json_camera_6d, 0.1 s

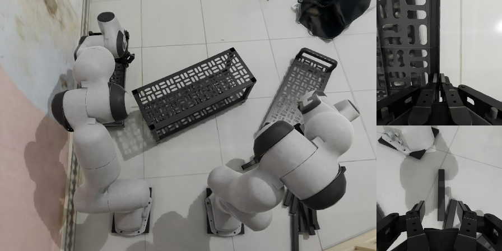R 424 100 1064, -53 51 68, -43 -85 31, 50. L -333 -325 1241, -1 34 94, 100 -2 2, 4. Camera 1190, 1 -35 -94
{"right": {"position": [0.424, 0.100, 1.064], "rotation": [-0.735, 0.128, -0.666, -0.427, -0.850, 0.308], "gripper": 0.050}, "left": {"position": [-0.333, -0.325, 1.241], "rotation": [-0.027, -0.940, 0.340, 1.000, -0.022, 0.020], "gripper": 0.004}}

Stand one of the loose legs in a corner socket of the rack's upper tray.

{"right": {"position": [0.423, 0.100, 1.064], "rotation": [-0.736, 0.126, -0.666, -0.425, -0.851, 0.308], "gripper": 0.050}, "left": {"position": [-0.331, -0.347, 1.163], "rotation": [-0.044, -0.933, 0.357, 0.999, -0.040, 0.020], "gripper": 0.000}}
